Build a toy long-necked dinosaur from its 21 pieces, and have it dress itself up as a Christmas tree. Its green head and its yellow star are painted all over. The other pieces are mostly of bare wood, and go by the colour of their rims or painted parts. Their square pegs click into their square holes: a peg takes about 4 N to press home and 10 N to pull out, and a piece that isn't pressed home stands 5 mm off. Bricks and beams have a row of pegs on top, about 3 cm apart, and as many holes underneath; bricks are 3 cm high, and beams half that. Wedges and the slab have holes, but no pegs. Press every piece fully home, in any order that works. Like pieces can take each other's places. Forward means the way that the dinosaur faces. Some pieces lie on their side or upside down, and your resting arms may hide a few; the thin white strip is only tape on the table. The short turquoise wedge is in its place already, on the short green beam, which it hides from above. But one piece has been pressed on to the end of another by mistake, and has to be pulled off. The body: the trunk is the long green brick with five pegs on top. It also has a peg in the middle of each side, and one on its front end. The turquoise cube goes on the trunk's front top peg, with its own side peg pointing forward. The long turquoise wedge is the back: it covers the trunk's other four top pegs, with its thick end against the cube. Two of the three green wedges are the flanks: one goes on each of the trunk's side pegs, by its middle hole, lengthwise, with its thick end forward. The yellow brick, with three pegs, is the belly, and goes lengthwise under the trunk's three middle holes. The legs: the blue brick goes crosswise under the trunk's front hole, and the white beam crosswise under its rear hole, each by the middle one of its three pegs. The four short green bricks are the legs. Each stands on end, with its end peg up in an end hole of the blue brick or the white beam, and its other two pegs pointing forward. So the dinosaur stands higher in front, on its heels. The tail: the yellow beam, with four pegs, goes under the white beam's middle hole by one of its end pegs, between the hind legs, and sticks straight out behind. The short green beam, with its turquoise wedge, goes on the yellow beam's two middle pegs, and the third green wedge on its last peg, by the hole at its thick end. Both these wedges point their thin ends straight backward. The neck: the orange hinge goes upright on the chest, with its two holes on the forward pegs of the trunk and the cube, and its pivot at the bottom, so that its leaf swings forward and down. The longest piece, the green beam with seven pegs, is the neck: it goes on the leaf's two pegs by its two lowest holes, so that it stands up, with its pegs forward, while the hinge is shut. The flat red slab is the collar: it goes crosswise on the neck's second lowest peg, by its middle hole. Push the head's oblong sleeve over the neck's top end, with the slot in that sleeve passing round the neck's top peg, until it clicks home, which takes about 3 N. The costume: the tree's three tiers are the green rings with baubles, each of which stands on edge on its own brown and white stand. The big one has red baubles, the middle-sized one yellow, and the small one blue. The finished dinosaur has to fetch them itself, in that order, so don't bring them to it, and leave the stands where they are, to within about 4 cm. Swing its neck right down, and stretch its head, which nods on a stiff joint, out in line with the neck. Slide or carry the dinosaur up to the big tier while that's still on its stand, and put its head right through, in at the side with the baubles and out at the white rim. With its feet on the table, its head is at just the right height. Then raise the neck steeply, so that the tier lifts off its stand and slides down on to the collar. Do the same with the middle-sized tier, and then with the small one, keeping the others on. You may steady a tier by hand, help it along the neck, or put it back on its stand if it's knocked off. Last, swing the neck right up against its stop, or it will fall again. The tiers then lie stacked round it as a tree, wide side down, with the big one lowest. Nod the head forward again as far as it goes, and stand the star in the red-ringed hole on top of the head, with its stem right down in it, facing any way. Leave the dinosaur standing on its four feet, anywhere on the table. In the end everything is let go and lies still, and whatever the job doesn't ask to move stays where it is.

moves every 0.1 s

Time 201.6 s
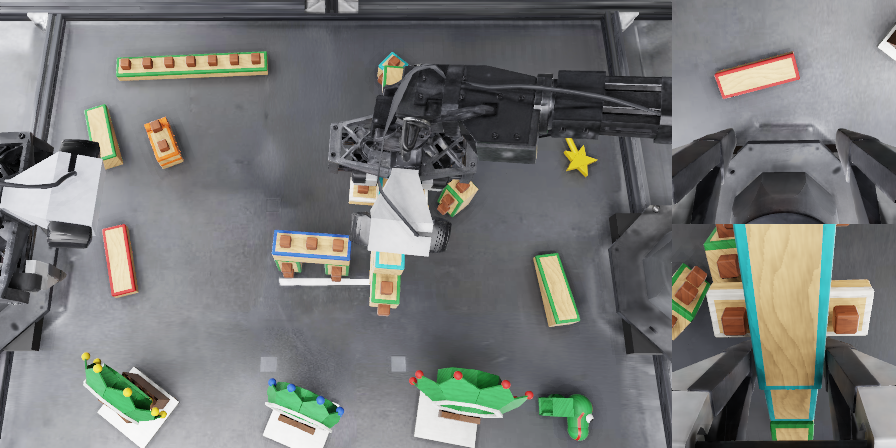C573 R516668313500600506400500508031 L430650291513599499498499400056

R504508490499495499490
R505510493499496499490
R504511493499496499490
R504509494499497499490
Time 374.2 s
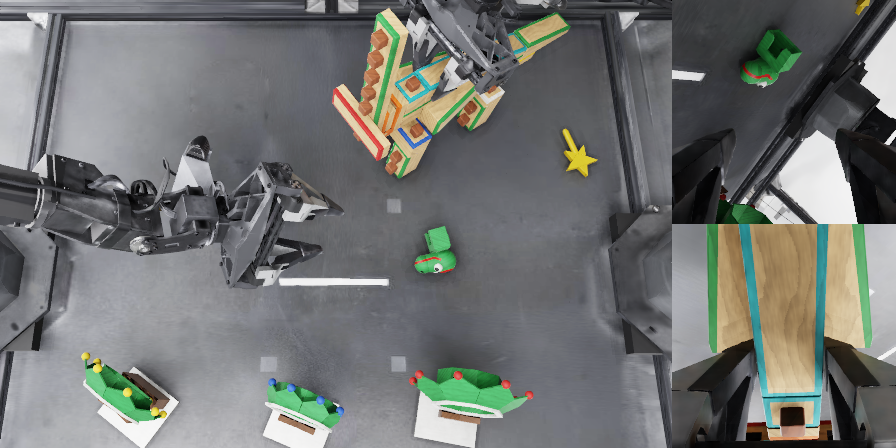C573 R528668345473594481556499417031 L497671299583556509545425549056

R495501498 L494502464534541520500
R494501498 L507502469534541518500
R495501498 L516502473534541517500
R494501498 L529508479534542517500
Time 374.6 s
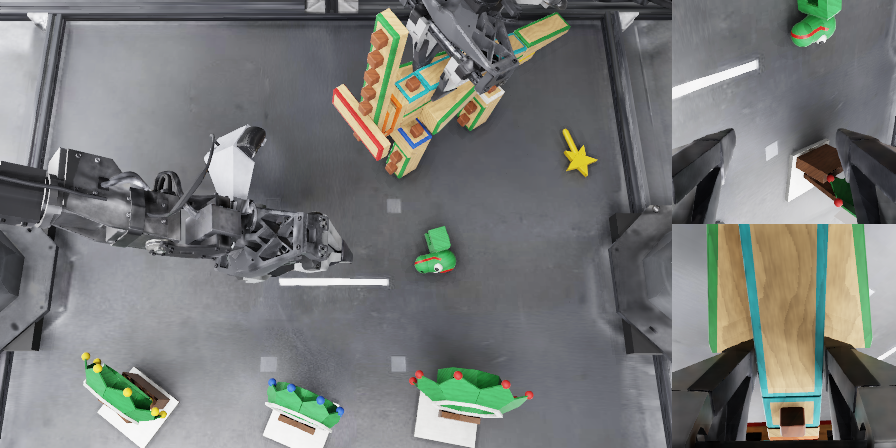C573 R528668345473594481556499417031 L499673291569572498571431487056

R495501498 L537512484533542517500
R495501498 L539515489533541518500
R494501498 L538515491533541518500
R494501498 L535515496533541518500
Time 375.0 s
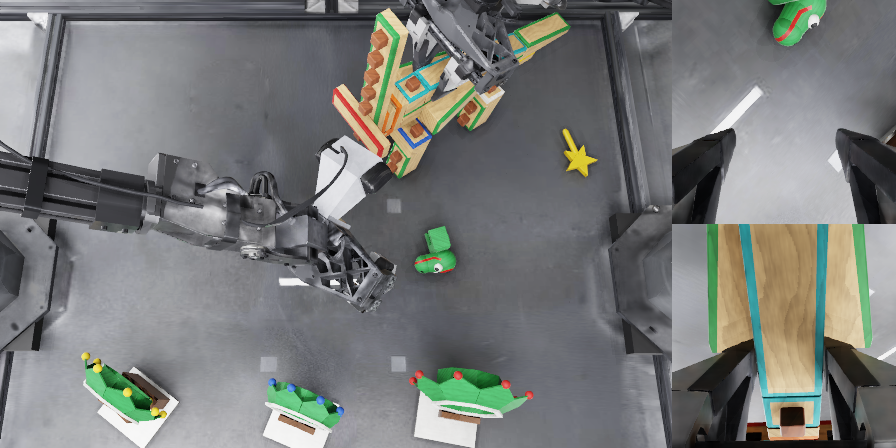C573 R528668345473594481556499417031 L512678290551586500562464430056

R494501498 L533514500533542518500
R494501498 L527512504530538518500
R494501498 L523509505526534517500
R494501498 L517505503520525514500
